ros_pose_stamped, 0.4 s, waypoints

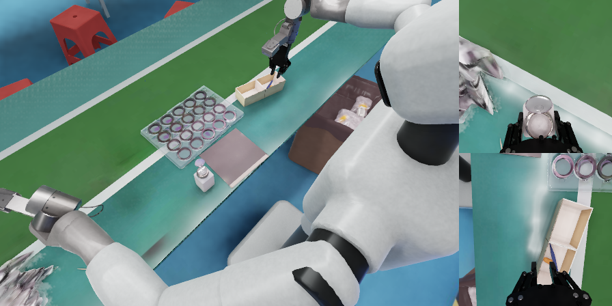R 497 -374 137, -1 20 -98, 100 5 0, 22. L 566 553 86, 42 25 -87, 51 -86 -1, 50. Camera 67 351 821, 37 -38 -85, -72 -70 0
right_pose: {position: {x: 0.4971, y: -0.3735, z: 0.1367}, orientation: {x: -0.685, y: -0.721, z: -0.072, w: 0.073}}
right_gripper: {position: 0.0222}
left_pose: {position: {x: 0.5664, y: 0.5531, z: 0.0856}, orientation: {x: -0.934, y: -0.253, z: -0.242, w: 0.069}}
left_gripper: {position: 0.0496}

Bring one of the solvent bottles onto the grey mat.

right_pose: {position: {x: 0.4972, y: -0.3734, z: 0.1367}, orientation: {x: -0.685, y: -0.721, z: -0.072, w: 0.073}}
right_gripper: {position: 0.0233}
left_pose: {position: {x: 0.5421, y: 0.4124, z: 0.1141}, orientation: {x: -0.954, y: -0.155, z: -0.254, w: 0.040}}
left_gripper: {position: 0.0386}
